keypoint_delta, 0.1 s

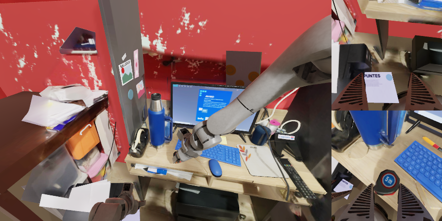R 71 610 479, -19 89 40, 90 0 44, 66. L -191 860 375, 1 88 47, 100 0 -3, 119. Base. Camera 657, 0 53 85, 100 1 0

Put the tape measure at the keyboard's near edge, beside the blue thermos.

R502501500536499518463499482 L500500500 B500500500
